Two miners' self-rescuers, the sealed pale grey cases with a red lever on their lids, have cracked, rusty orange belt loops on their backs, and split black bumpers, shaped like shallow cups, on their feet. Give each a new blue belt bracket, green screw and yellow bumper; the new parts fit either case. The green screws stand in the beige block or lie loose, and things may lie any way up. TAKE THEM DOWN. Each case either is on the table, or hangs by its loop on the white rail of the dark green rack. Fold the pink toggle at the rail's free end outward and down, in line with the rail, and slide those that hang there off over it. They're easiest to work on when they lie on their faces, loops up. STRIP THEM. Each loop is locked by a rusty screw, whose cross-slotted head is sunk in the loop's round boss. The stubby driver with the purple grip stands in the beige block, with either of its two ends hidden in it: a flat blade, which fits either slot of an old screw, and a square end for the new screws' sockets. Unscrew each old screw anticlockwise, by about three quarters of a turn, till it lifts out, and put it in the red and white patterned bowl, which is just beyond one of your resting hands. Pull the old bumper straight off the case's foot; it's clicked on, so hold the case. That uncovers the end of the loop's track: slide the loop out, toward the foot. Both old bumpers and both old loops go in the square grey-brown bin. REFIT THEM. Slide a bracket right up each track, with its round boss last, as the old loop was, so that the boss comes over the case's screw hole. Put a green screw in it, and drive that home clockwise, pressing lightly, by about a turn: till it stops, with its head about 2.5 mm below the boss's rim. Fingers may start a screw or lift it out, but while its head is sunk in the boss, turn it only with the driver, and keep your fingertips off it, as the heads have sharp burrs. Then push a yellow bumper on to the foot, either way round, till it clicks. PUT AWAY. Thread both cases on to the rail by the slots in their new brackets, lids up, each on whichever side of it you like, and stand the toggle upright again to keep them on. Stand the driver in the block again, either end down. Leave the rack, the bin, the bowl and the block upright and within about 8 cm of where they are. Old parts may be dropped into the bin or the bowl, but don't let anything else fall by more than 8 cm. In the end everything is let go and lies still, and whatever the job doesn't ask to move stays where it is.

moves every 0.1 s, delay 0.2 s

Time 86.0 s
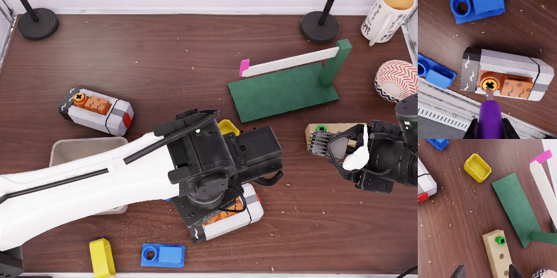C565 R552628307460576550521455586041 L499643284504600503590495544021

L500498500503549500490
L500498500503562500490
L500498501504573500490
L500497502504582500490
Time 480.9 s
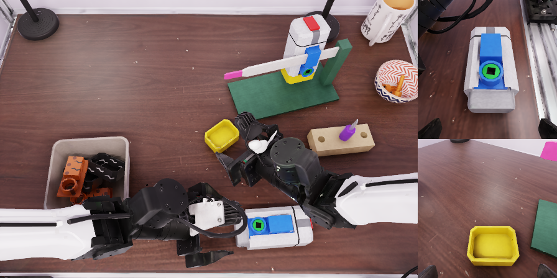C565 R511659326440543568575501566094 L509660280583556506508500400093

R510527495495503494500 L501507498
R509525495495502494500 L500504499
R505515496497501496500
R502506498 L501498501
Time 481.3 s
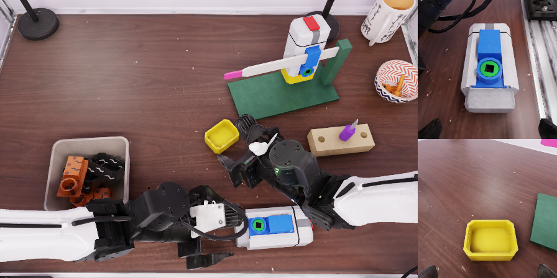C565 R513665325443547568577500564094 L509662279582556507508500400093

R501503499
R501503499
R501503499
R501502499
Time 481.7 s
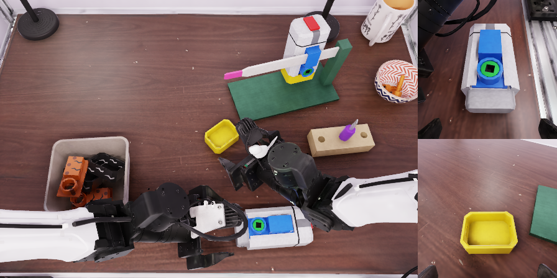C565 R513666325444548567577500564094 L509662280583556507508500400093

hold
hold
hold
R498501503 L503501500
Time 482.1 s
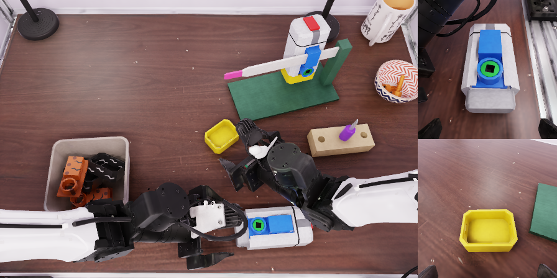C565 R514666325445549567577499564094 L509662280583556507508500400093

R497502506500501501500 L506501501
R492506512 L514506502
R487506519 L522508503
R480504526502500503500 L530509504
R475500529503500505500 L533509504
R477497529504500505500 L530506504501499497500
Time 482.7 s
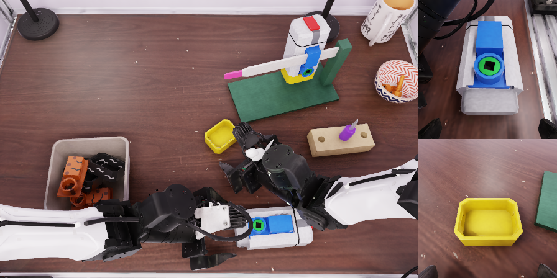C565 R512673326447554566577498564094 L512667280581558506508499400093

R480496527504500505500 L527505504501499497500
R484493521504499505500 L521500504501499497500
R489494517503499504500 L517497504501500497500
R493494512502499502500 L512494503501500497500
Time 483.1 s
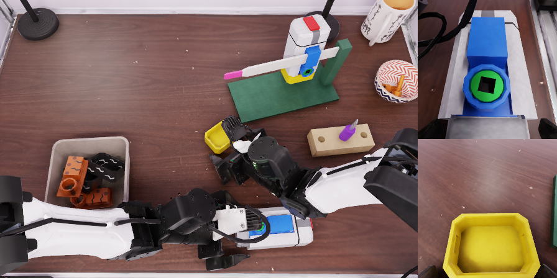C565 R507676332446552567578500563094 L519672280581559506508499400093

R495494510 L510492503501500497500
R496494508 L509492502
R496494508 L508493502
R496494508 L508493502
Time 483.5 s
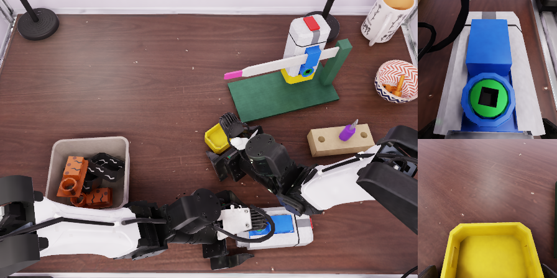C565 R506676333446551567578500563094 L520672280581558506508499400093

R496494508 L508493502
R496494507 L507494502
R497495505 L505496501
R498497502 L502499500
R499499500
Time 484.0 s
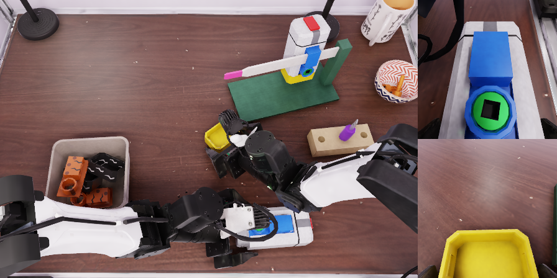C565 R505674335446550568578500563094 L522670281582556506508500400093

hold
hold
hold
R499499500500500501460 L499500500500500500460
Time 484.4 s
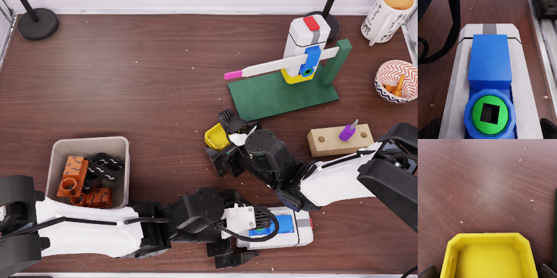C565 R505674335445550567577500563094 L522671281582556506508500400093

R500499500500500501460 L499500500500500500460
R500499500500500501460 L499500500500500500460
R500499500500500501460 L499500500500500500460
R500499501500500501460 L499500500500500500460
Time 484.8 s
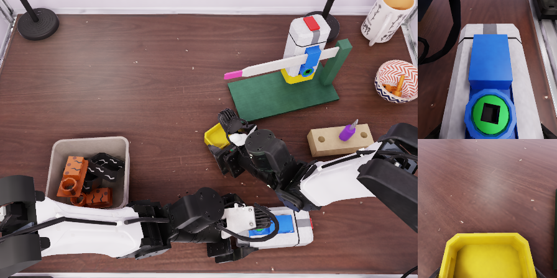C565 R505674335445550567577500564073 L522671281582556506508500400074

R500499500500500501460 L499500500500500500460
hold
hold
hold
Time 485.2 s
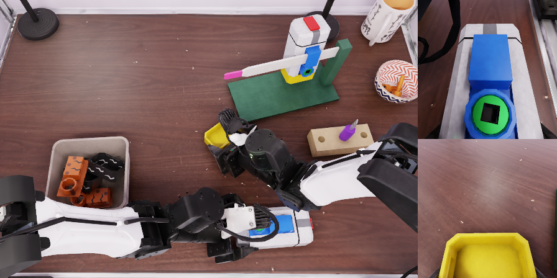C565 R505674335445550567577500564073 L522671281582556506508500400074

hold
R502499498498501499490
R504499495495501497490
R507495489486503498490
R510492483476505500490
R514488476462511503490
R515486473452517507490
R514481474448522509490
R514479473447526509490
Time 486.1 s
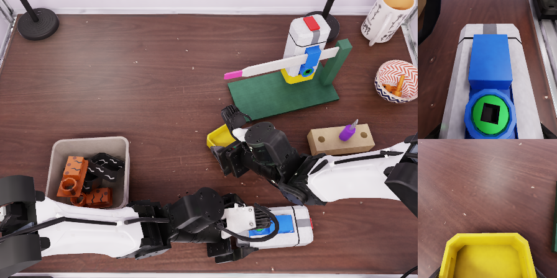C565 R507671331447564556581518556073 L522671281582556506508500400074

R514481471446529507490 L500500501
R515483469445531506490 L500500502500499500490
R514484469444533504490 L499499504500495500490
R515486469444535503490 L499499507500491500490
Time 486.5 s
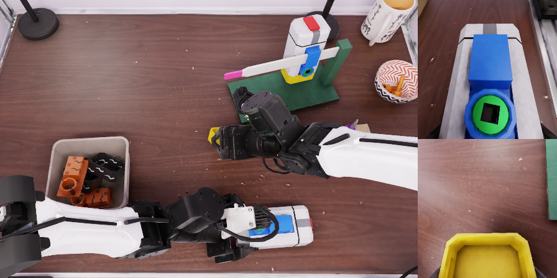C565 R508664329451579536587545520073 L522671281582556506508500400074

R514491469442538501490 L498498508500484500490
R514502467440539498490 L497497509499478500490
R515512465438541494490 L496497508499475500490
R515514465438541492490 L495497507499475501490
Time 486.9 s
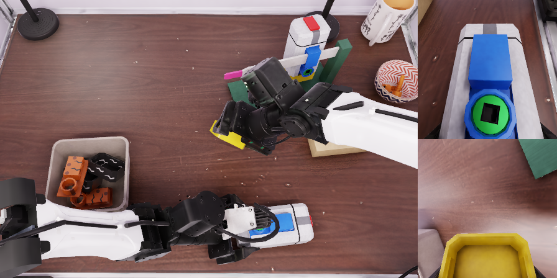C565 R509657327451586513581550468073 L522671281582556513516500401074

R512512471444539492490 L495498505499476501490
R509510477450535492490 L495499504499478501490
R507513483464525494490 L496500502499482501490
R504516487476516495490 L498500500499485501490
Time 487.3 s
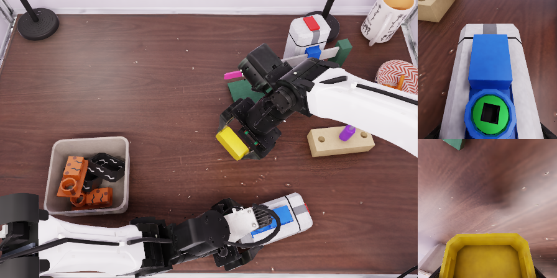C565 R511662325455588487561521424073 L522671282577556530537500407074

R505517486485507496490 L500500498500490501490
R504517487490503497490 L502500497499494501490
R504513487492501497490 L503500497499497501490
R506511486493501497490 L504500497
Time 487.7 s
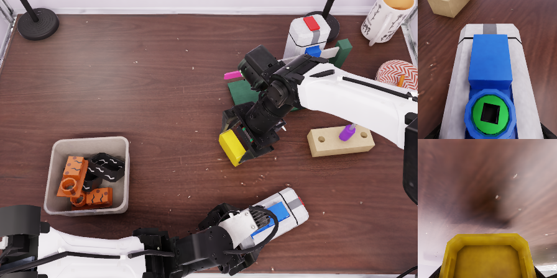C565 R511668325455587480552508415073 L521671281574556538546500411074

R507509484492500497490 L504500497
R508508483492500497490 L504500497
R508506484492500497490 L504500497
R508506484492500496490 L504500497
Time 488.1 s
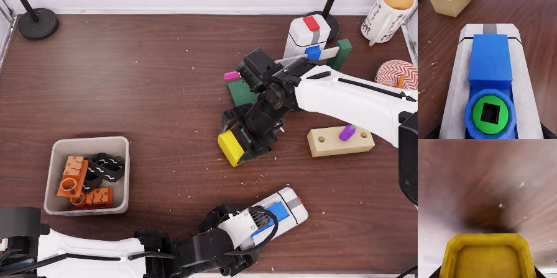C565 R510669325454587481551508415073 L521671281573556539547500412074

R508506484492500496490 L504500497
R508506484492500496490 L503500497
R507505484492500496490 L503500499
R506504487493500497490 L502500499
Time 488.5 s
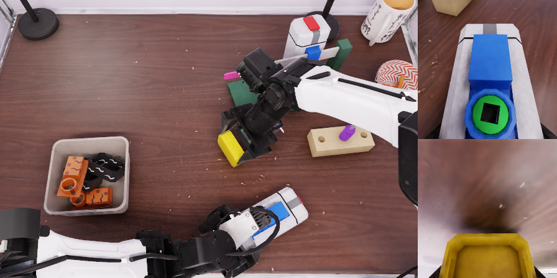C565 R511669325454587480551508415073 L521670281572557540549500413074

R504503491496500498490
R502501494
R501500497
hold
